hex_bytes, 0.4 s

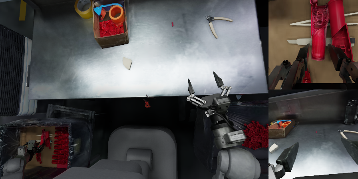R 126 607 114, -25 25 94, 97 2 25, 88. L -931 1085 -265, -23 94 26, 97 25 -4, 39. Camera 781, -20 97 11, 98 20 0

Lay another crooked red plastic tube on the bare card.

8008008008008008000007FF7FD80C7FA7F67FDD11
